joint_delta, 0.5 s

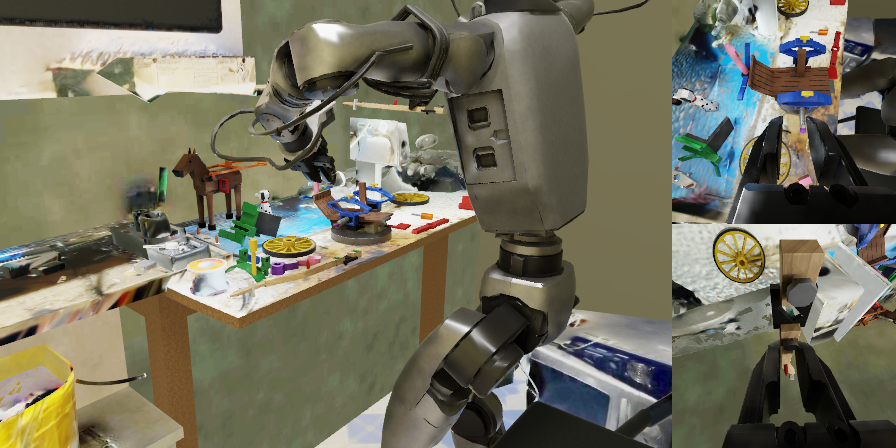R joints -77 -107 62 -22 -29 -43 31, 267 -189 212, 50 23 -83, 2 96 28, 12. L joints -28 95 -34 -23 -52 13 -42, 221 127 120, 15 -70 -70, -98 -21 1, 22. Camera -363 749 302, 64 -71 -29, -74 -67 0

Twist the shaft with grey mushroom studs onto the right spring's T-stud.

R454544466422614592662488 L500500500500500500500499
